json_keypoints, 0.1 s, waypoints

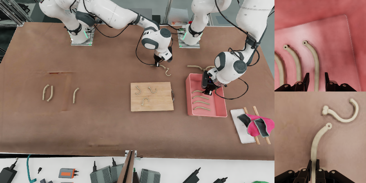R 289 185 32, 0 0 -100, 100 -3 0, 11. L 524 557 47, 0 0 -100, -96 27 0, 35. Camera 839 27 932, -32 0 -95, -1 100 0
{"right": {"points": [289.3, 185.5, 151.6, 273.2, 185.8, 31.7, 304.6, 184.8, 31.6]}, "left": {"points": [523.5, 557.7, 166.6, 497.5, 564.7, 46.5, 550.3, 549.6, 46.7]}}

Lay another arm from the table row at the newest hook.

{"right": {"points": [287.9, 187.9, 142.4, 277.5, 187.9, 22.5, 297.6, 187.5, 22.4]}, "left": {"points": [524.8, 557.8, 166.0, 498.2, 565.2, 46.0, 551.2, 549.8, 46.0]}}
